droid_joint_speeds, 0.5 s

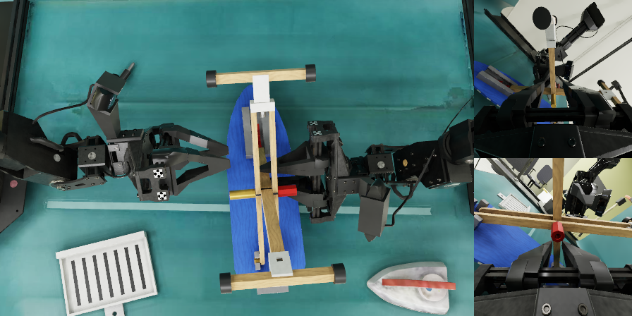R joints -2 18 56 -7 -74 -45, -3 -32 125, -7 100 -1, 69 6 72, 11. L joints -2 1 57 -9 -59 -45, 9 39 196, 9 -100 0, -65 -6 76, 30. Camera -164 5 799, 27 1 -96, 0 -100 -1

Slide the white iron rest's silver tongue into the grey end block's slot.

[0.10, -0.40, -0.03, 0.13, 0.45, 1.01, 1.00, -0.10, -0.60, 0.38, 0.04, 0.69, 0.02, 0.44]
